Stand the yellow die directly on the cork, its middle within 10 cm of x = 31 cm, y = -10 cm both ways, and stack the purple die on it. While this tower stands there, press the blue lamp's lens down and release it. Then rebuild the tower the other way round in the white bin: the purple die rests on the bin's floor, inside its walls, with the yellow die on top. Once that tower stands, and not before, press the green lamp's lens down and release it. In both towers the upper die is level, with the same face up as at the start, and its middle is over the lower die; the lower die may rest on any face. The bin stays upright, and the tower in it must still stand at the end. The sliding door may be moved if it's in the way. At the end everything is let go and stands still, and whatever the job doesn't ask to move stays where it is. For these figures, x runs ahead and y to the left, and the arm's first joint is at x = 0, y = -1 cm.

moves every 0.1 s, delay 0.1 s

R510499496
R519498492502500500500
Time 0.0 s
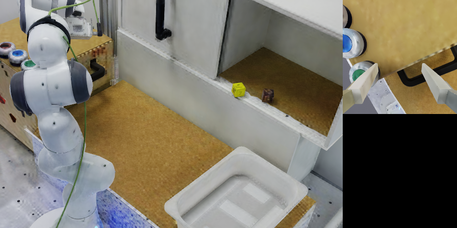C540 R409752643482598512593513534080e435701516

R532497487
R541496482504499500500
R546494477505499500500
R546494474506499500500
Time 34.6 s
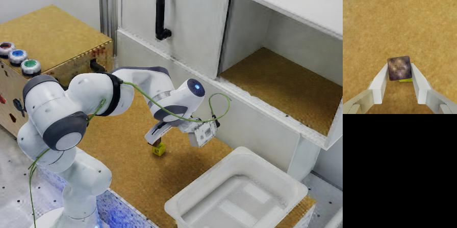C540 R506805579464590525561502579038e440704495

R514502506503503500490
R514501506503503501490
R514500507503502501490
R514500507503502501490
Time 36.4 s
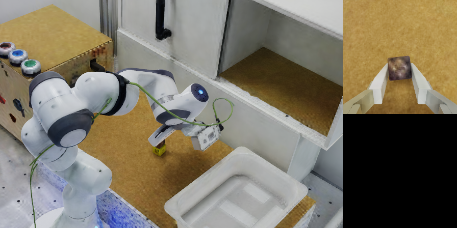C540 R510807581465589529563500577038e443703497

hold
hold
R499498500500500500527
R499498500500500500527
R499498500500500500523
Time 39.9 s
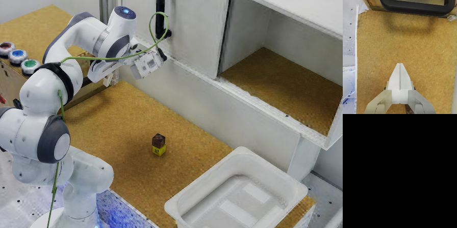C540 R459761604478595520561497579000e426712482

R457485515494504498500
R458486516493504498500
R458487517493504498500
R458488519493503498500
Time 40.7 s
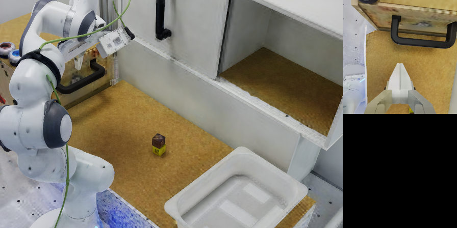C540 R432752615485598516561496579000e426709488

R456491520492504497500
R456492520493504497500
R457493520493504497500
R458493520493503497500
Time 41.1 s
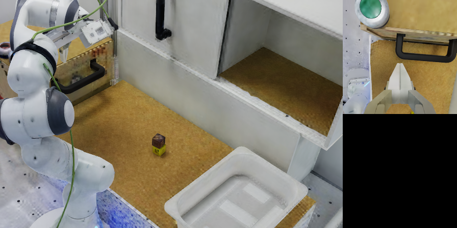C540 R418749621488598513561497579000e427706495

R459494520492503496500
R460495521492503496500
R461496522493504495500
R462496523493504494500
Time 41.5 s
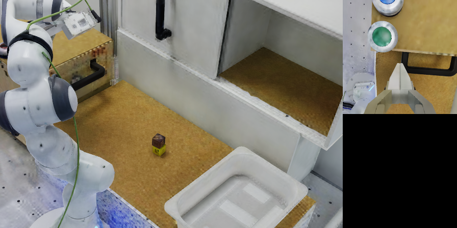C540 R404747626489599510561499580000e428704503

R462497523493504494500
R462497524493503494500
R463498524493503494500
R463498525493503494500
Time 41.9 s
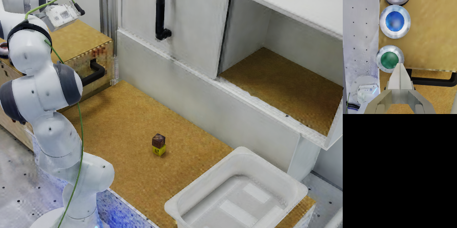C540 R390747631493600507560498580000e430702515

R465499525493504495500
R468499524494504495500
R476499521495504497500
R482503517495504497500
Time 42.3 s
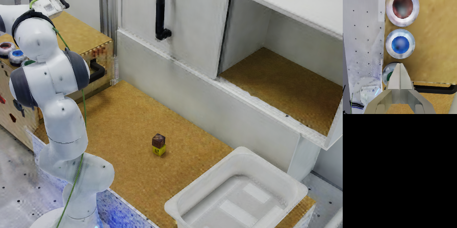C540 R379747637498600504560498580000e433701529

R487507513496504498500
R491510510496504497500
R495508507497503497500
R499508504498503497500
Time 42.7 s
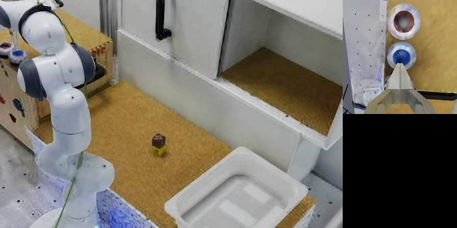C540 R374749640497600501561501579000e435702537

R502508503498503497500
R505509502499504497500
R505510502499504497500
R505512502500504496500
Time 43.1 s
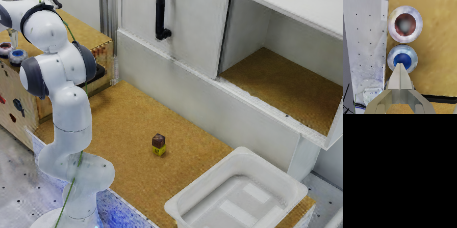C540 R373751641497600500561502579000e436703539

R505513502500503496500
R504511502500503496500
R504509502501503497500
R504507503501504497500
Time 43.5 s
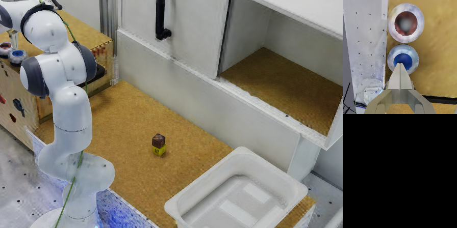C540 R373752640497600499560503580000e436703540

R505506503501504497500
R505506503501504497500
R505506503501503497500
R504505503501503497500
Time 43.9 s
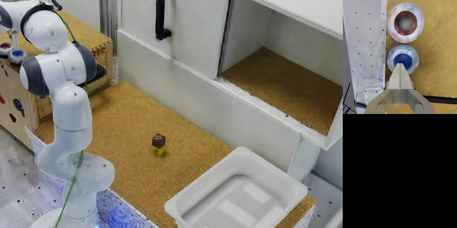C540 R374753640499600499562502579000e436703540

R503504503
R502502502
hold
hold
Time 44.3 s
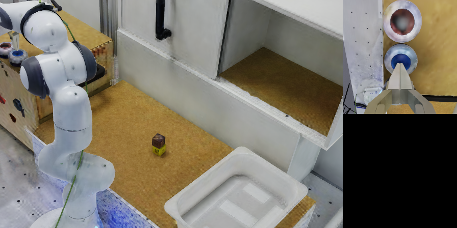C540 R374754641501600499563500577000e436703540

hold
hold
hold
hold
hold
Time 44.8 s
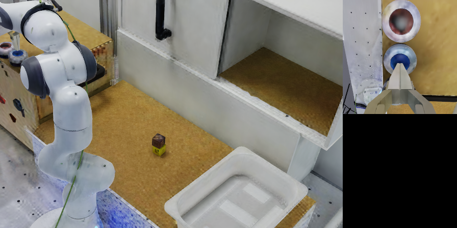C540 R375754641500600500563500577000e436703540

R500502500
R500505500
R501506501
R501509501
R502510501
R502509500
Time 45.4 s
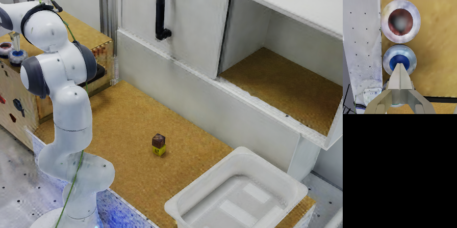C540 R375756641500600500564500577000e436703540

R501509500
R501510499
R501508499
R501509499
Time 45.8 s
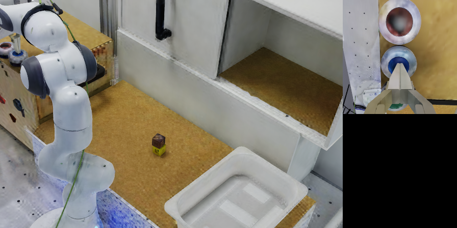C540 R375758642500600500564500577000e436703540

R501510498
R502511498
R502514498
R502517497
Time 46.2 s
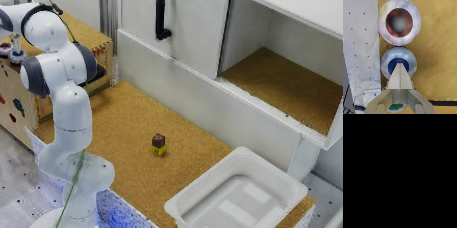C540 R375758642500600500564500577000e436703540

R500500500
R500500500500500500500
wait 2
R500493500
R500487500
R502474499
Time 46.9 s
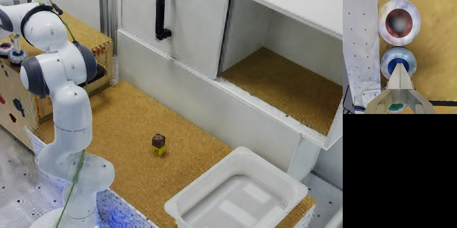C540 R374757642500600501564499577000e436703540

R504464497
R512463492498499499540
R519466489497498498540
R531477484496497497540
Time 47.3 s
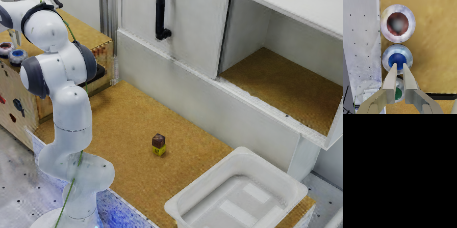C540 R376749642500600502564499577031e436703539

R540485480496495497540
R547491475496495497535
R548494470496495497519
R549498467496495497505
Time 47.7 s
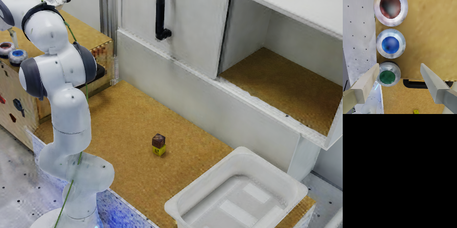C540 R385746640503600499562499578077e436702536

R548499465497495497500
R547501464497495498500
R547502464497496498500
R547503464497496499500
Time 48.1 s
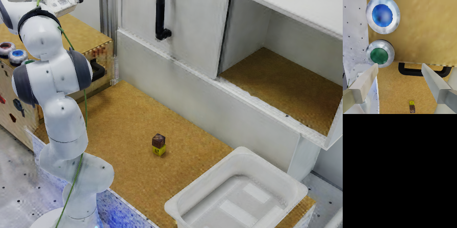C540 R399746634507600497559498581079e433701527

R546504465497496500500
R545505465498496500500
R544506466498497501500
R543507466498497501500
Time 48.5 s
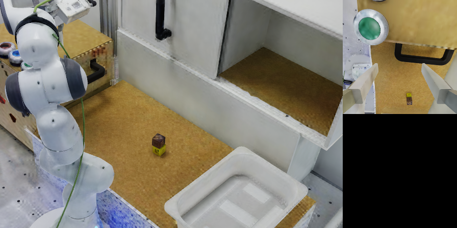C540 R414747627511599495557498582079e431701516

R542508467499497502500
R541509468499497502500
R541509469500497503500
R540510470501497503500
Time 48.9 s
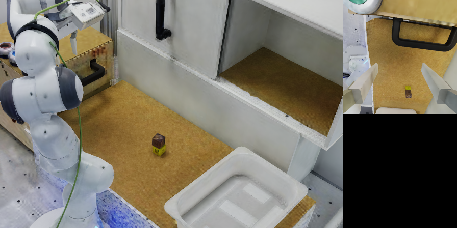C540 R426750621512599493557499582079e429702509

R540511472501498503500
R540513474502498503500
R540514475502498503500
R541514475502498503500
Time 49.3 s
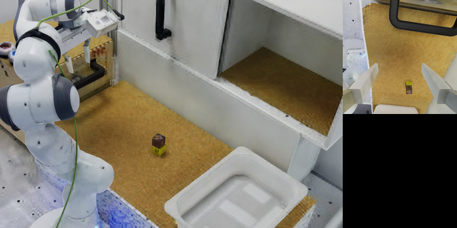C540 R440754613511599491557501582079e428704502

R542515475503498502500
R542515476503498502500
R542516476503498501500
R541517476503498501500
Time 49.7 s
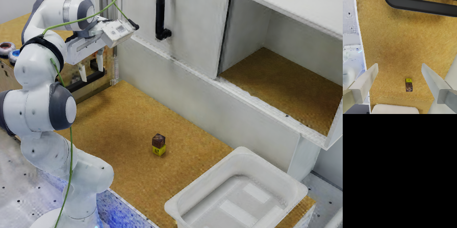C540 R450758608510599492558501581079e427705497

R541517477503498502500
R541518477503498502500
R541518477503499502500
R540519477503499502500
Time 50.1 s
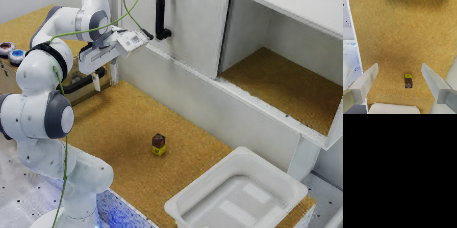C540 R463763603509599492559501581079e426707493

R539520478503499503500
R538521479504499503500
R538521479504500503500
R538522479504500503500
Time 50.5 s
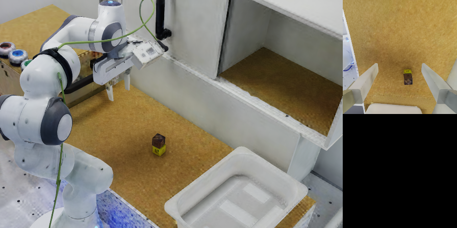C540 R475769597507600493561501579079e426708491

R538522479504500503500
R537522480504500503500
R537522480504500503500
R537522480504499503500
